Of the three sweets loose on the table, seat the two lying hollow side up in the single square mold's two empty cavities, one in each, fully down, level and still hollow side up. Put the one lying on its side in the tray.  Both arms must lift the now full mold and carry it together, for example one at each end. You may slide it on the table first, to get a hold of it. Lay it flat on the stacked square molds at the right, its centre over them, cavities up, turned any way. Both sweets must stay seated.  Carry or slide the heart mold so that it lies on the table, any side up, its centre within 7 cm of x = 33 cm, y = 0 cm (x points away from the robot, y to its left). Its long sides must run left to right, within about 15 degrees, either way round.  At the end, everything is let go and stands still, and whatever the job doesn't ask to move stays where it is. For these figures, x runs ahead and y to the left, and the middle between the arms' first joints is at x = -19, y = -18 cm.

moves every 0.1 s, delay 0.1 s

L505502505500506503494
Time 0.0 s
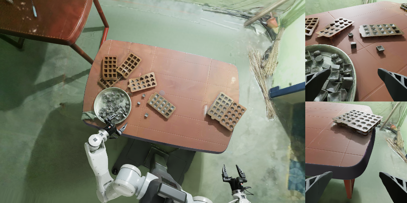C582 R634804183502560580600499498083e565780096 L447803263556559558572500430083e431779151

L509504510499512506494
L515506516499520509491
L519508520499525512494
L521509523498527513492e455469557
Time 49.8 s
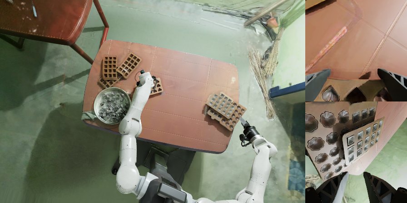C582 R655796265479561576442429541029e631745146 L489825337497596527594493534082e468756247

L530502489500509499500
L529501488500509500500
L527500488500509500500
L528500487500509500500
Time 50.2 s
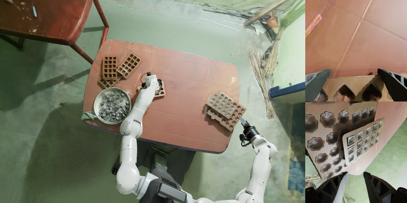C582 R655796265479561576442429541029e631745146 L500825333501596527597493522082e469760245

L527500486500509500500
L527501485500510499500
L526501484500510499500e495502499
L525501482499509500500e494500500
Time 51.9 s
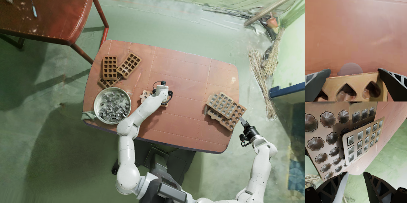C582 R655796265479561576442429541029e631745146 L521825316511596524598492484083e462762243

L493501488500511501500e476488502
L492501491500509501500
L493492504500505500500
L492484516
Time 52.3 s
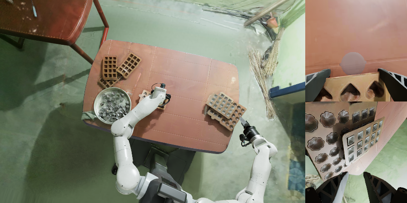C582 R655796265479561576442429541029e631745146 L518825312515596522595493470083e454758244

L487475516503505499495e486477507
L483472509505511498495e469465506
L478480504508520498495
L483488499511528496500
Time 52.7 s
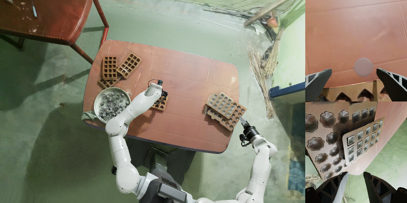C582 R655796265479561576442429541029e631745146 L513815317520595525590492458078e447750245

L484494494511531496500
L485494493511532496500e464477487
L483495492509534497495e472474489
L478497492508535500495e479477491
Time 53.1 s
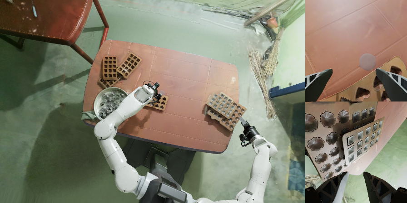C582 R655796265479561576442429541029e631745146 L508813316536589528566497425075e434741242

L471498491503535505495e490480497
L465499493500532510500
L465499498500529511500
L467501498500528510500
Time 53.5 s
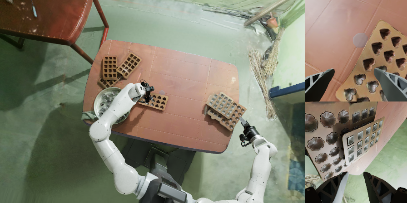C582 R655796265479561576442429541029e631745146 L496812312539592511521503402069e430733241

L469501498500528510495
L470501498500527510495
L476500498499523508495
L480501499499519507500
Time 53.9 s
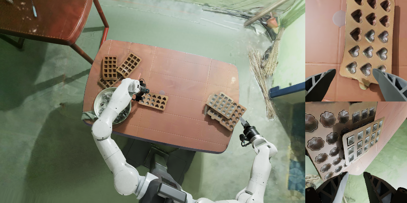C582 R655796265479561576442429541029e631745146 L484813311527596496479502402064e434730243

L487500500500513505500e504503502
L491500500500509503500e501503500
L496501499500504500500
hold
